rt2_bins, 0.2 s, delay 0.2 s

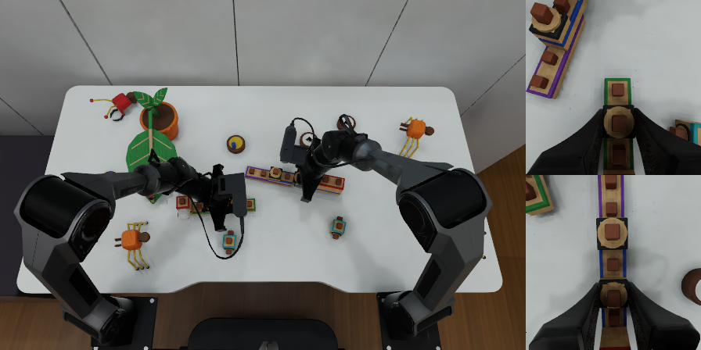R 321 -111 43, 5 25 -97, 97 -23 -1, 30. L 256 55 34, 1 -49 -87, -100 -6 2, 31. Camera -1 -1 854, 38 -1 -93, -2 -100 1

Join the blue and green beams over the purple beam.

0 128 128 128 128 128 128 255 126 133 163 125 123 127 255
